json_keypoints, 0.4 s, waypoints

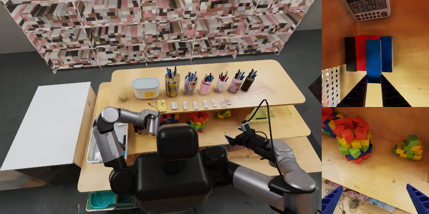R 240 -419 204, 75 30 -59, 37 -93 0, 103. L 376 129 89, 38 26 -89, -1 -96 -28, 24. Camera -180 44 1151, 57 -4 -82, -10 -100 -2
{"right": {"points": [150.3, -454.8, 275.1, 217.2, -361.6, 204.0, 262.8, -476.3, 203.7]}, "left": {"points": [330.0, 98.0, 196.0, 375.5, 107.7, 83.3, 375.9, 149.7, 95.6]}}

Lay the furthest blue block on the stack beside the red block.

{"left": {"points": [337.1, 99.6, 187.3, 382.5, 120.5, 77.7, 382.7, 139.7, 83.3]}}
